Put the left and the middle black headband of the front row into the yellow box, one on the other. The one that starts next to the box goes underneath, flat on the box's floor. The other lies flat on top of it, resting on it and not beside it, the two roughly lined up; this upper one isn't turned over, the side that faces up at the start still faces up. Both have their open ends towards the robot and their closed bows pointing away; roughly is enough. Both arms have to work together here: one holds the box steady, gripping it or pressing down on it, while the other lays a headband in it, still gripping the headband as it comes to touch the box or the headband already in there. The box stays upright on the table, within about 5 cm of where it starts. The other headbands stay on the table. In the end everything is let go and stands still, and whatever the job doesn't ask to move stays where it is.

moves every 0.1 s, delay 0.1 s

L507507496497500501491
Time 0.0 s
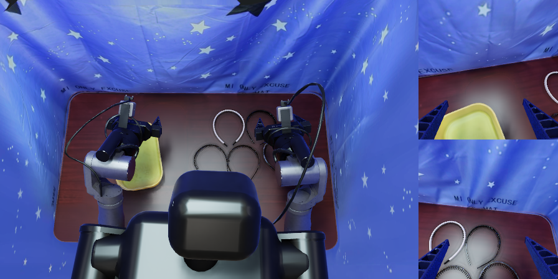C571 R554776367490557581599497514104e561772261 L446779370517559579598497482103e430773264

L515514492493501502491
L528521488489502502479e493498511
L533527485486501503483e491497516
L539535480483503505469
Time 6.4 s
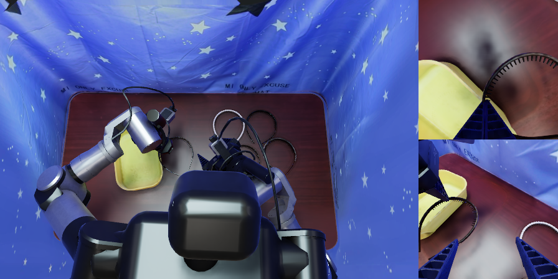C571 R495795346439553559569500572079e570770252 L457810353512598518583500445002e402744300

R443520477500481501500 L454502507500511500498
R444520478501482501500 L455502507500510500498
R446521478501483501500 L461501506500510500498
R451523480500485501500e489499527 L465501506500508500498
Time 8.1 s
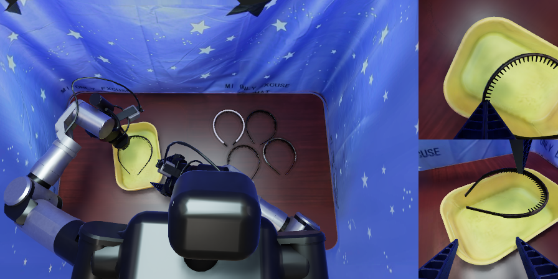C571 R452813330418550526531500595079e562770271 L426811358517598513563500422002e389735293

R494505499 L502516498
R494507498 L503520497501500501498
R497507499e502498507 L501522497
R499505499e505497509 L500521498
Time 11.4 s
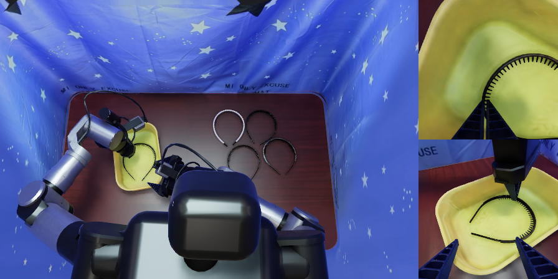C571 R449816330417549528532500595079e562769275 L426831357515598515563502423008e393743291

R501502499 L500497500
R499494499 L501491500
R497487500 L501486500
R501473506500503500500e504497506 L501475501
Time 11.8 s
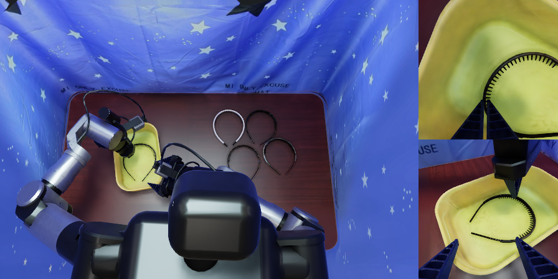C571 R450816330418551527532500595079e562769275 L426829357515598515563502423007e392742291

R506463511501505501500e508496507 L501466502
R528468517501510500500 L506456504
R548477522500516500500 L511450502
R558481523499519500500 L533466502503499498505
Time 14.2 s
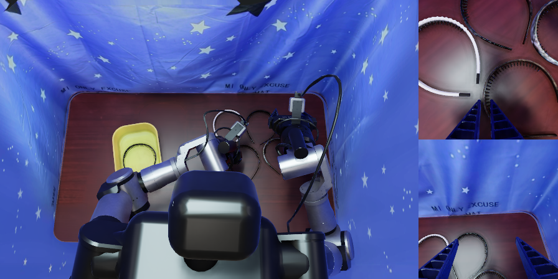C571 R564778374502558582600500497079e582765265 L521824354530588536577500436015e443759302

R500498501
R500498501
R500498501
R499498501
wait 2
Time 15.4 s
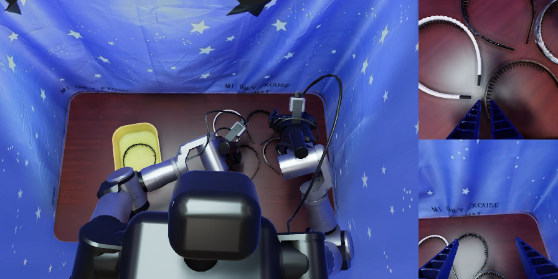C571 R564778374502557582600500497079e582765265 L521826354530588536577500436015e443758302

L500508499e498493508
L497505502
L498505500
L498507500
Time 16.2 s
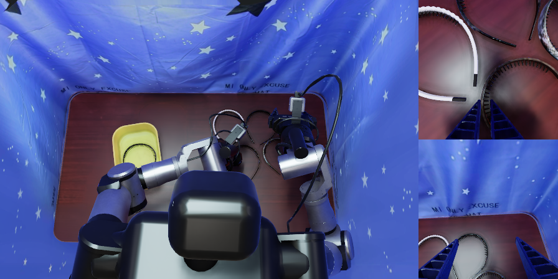C571 R564778374502557582600500497079e582765265 L522830354530588536577500436014e443756305

L499500500500500501487
L499500500500500500490
hold
Le499497503
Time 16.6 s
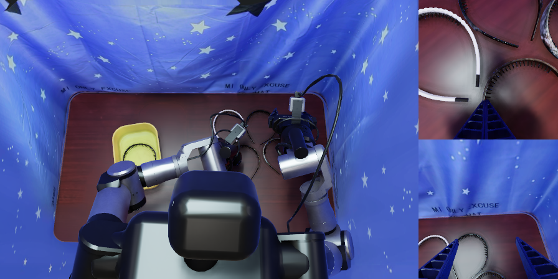C571 R564778374502557582600500497079e582765265 L521830354530588537577500436002e442755306

Le499497503
hold
hold
hold
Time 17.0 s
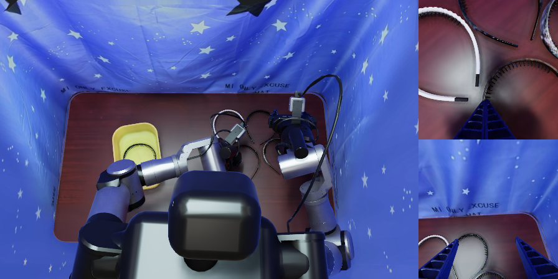C571 R564778374502557582600500497079e582765265 L521830354530588536577500436002e442755307

R494502497500498500500 L500493500
R487504494500496500500 L500485500
R476508489500492500500 L493475501
R468510486500489500500 L484470502500501500498
R458513482500486501500 L466472503501503500498
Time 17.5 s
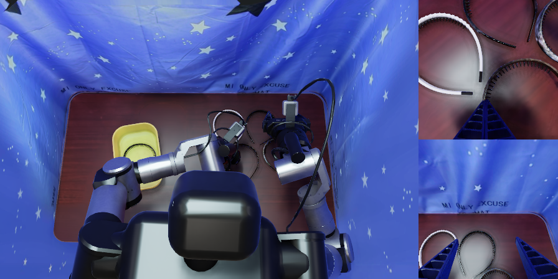C571 R557779371495557582600500506079e581766262 L519824354530589536577500436002e437753308

R450515479500484501500 L452476503501505500498
R446517476500482501500 L441481501500505500498
R443517475501481501500 L441482502500506499498
R445518475501482500500 L439486502500505500498
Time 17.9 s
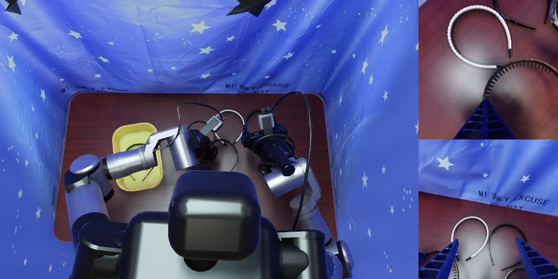C571 R535785363474555579595501530079e580767256 L498814355532588534572500431002e417747308

R444518475500482500500 L438489502500505500498
R444519475500481500500 L438494502500505500498
R444518475500481501500 L436498503501504500498e459482471
R445518476500482501500e491504504 L436501502500505500498e465482470
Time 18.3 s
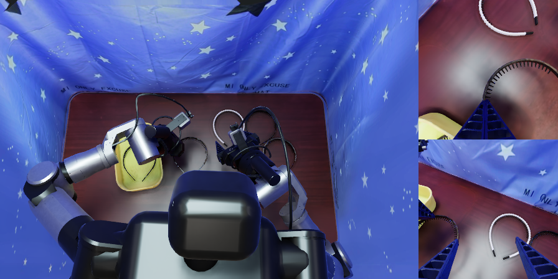C571 R511791354453553570584501555079e579767254 L472810357535588531566500425002e396737300

R445518476501482500500e489505507 L436502502499504500498
R444518476501481500500 L436502505500503500498
R444518475500481500500 L438502504500503501498
R445518476500482500500 L447502503500502501498
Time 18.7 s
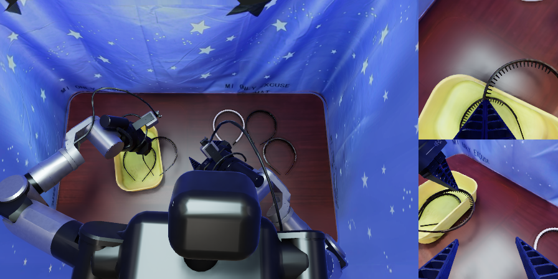C571 R487798344435552556566501575079e575768259 L447810358538588528559499419002e384728290

R444518476501481501500 L456502503500502500498
R449520477501483500500 L469502502
R454522478500485500500 L477501502500500501498
R462521481500488500500 L490501501
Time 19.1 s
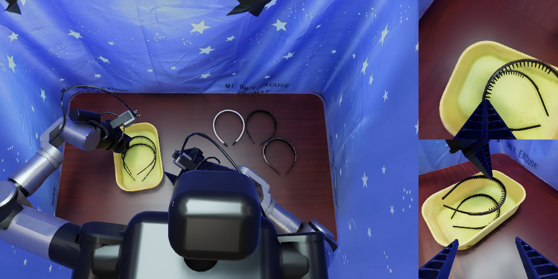C571 R464805335422550538544501590079e570769268 L431811359539588526556500417003e380724286

R471520486501491499500 L495501500e500504497
R481515489500494499500 Le500505497
R488511493500496500500
R494506497
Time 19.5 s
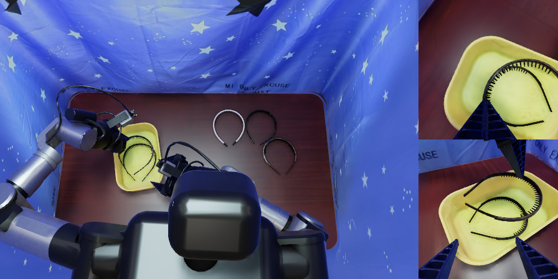C571 R453811329418550529533500594079e564769273 L429811359539588526556500417003e380724285

R499503499
hold
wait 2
R499504500 L500504500
R498507500 L500507500501501501498
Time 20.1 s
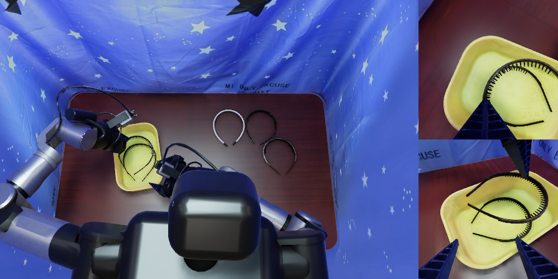C571 R451812329418549528532500595079e563769273 L429811359539588526556500417003e380725285

R497508499 L499513500
R497508499 L500517500501500501498
R499508499 L499519499
R500507500 L500519499
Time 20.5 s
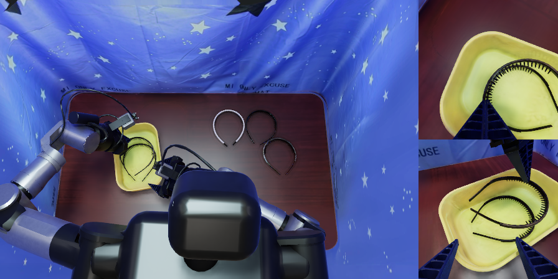C571 R450815329418549528532500595079e562770274 L429816359538588528555502417003e381728285

R500506500e503497508 L499519500
R500506500e504497509 L499518499
R502506500 L499514499
R503506499 L499510499
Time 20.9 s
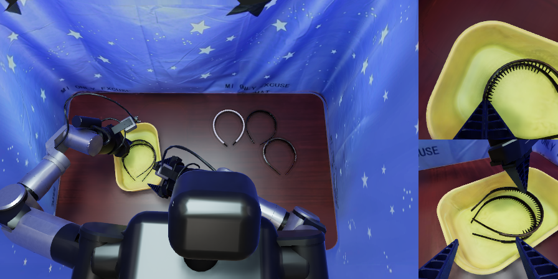C571 R449816329417549528532500595079e563769275 L429823359538588528555502417003e383732285

R503506499 L499505500
R503506499 L499502500
R503505499
R503505499
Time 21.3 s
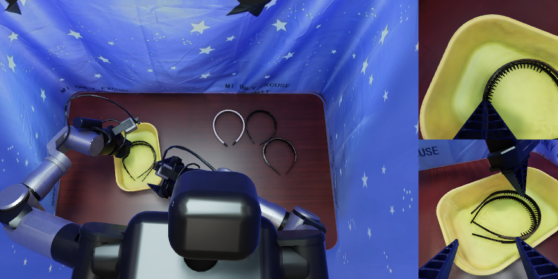C571 R449816329417548528532500595079e563769276 L429825359538588527556502417003e384733286

R503505499
R503505499
R503505499
R503505499
R503505499 L500502500
R503505499 L501505499
R503505499 L501506499
R503505499 L500505499
R503505499 L499504499
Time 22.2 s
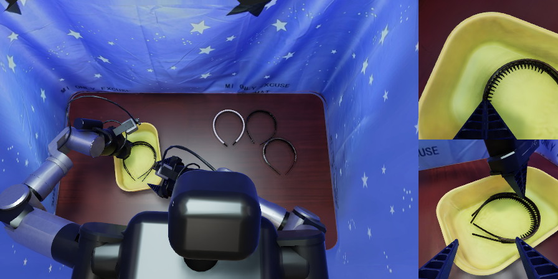C571 R449816329417548528532500595079e563769276 L430827359538588528555502417003e384734286

R503505499 L499504499
R503505499 L500504499
R503505499 L499504498
R503505499 L500500500
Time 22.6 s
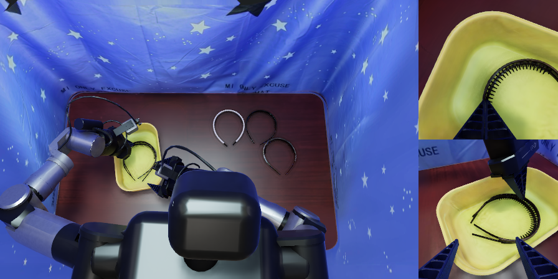C571 R449816329417548528532500595078e563769276 L430828360538588528556502417002e385735286

R503505499
R503505499
R503505499
R503505499
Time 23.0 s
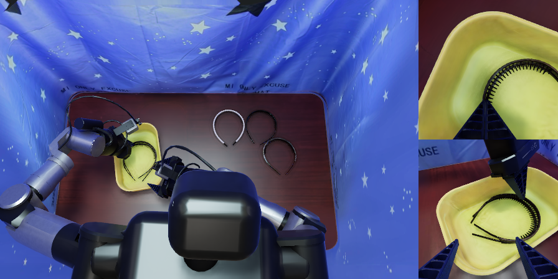C571 R449816329417548528532500595078e563769276 L430828360538588528556502417002e385735286

R503504499 L500500500500500500514
R502504499 L500500500500500500506
R502503499 L500499500
R501502499 L500498500
R500497500 L500490500
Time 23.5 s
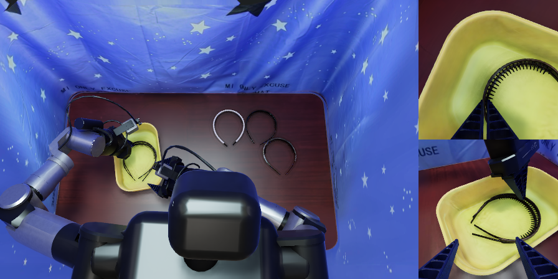C571 R449816329417549528532500595078e563769276 L430828360538588528556502417006e384734286

R499492501 L500482500
R499482502 L500469501
R498473503e504496510 L501460501
R501470504e507494512 L501456503
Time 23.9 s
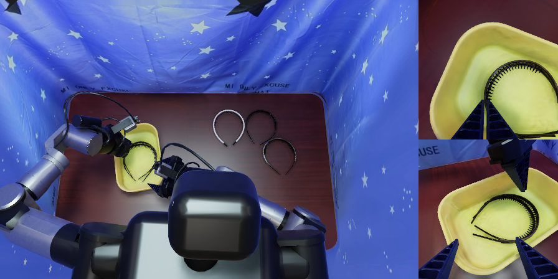C571 R450813329418551527532501595078e563769276 L429819359537589527556502417006e382729285

R504473503 L502458501
R503479502 L502469501
R502484502 L501479501
R500491501 L501490500
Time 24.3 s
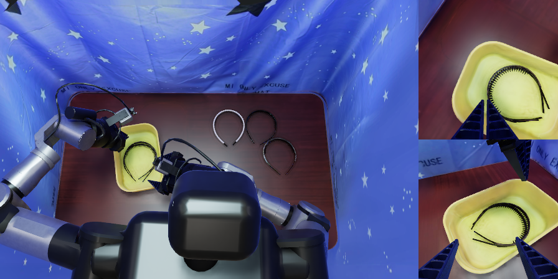C571 R452804330418551527532500595078e566767279 L429805359537589527556502417006e379721285

R499494501 L501496501e500502497
R499496501 Le500504498
R499496501
R499497501
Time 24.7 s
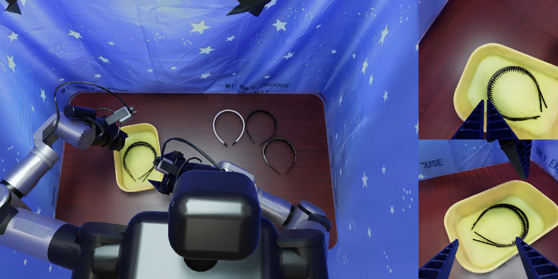C571 R452803330418550527532500595078e566767279 L430803360538588528556502417006e379721284

R499497501
R499497501
R499497501
R499497501
R499497501
R499498500
hold
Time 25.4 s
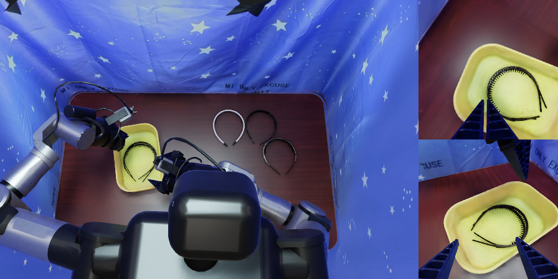C571 R452803330418550528532500595078e566767279 L430803360538588528556502417006e378721284

hold
hold
hold
hold
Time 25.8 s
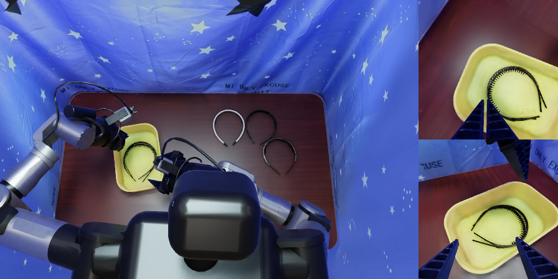C571 R452803330418550528532500595078e566767279 L430803360538588528556502417006e378721284

hold
hold
hold
hold
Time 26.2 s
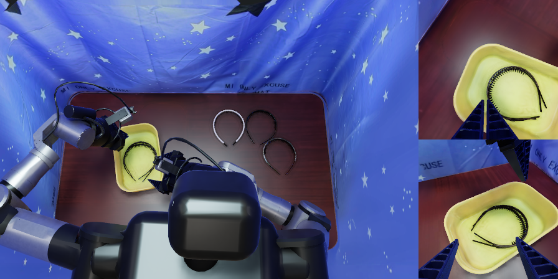C571 R452803330418550528532500595078e566767279 L430803360538588528556502417006e378721284

hold
hold
hold
